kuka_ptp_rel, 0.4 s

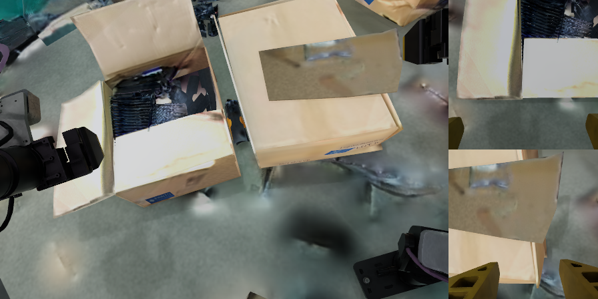R joints -29 77 86 -74 -23 -11, 284 -314 276, 53 15 -84, -15 -95 -27, 46. L joints 12 77 99 -83 7 10, 277 271 318, 50 -1 -87, 1 -100 1, 94. Camera 12 -3 720, 44 6 -90, -25 -95 -19

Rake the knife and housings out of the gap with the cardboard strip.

R: PTP_REL {A1 -9.40, A2 2.53, A3 -6.80, A4 6.53, A5 -14.75, A6 2.39}
R: GRIP(45.0)
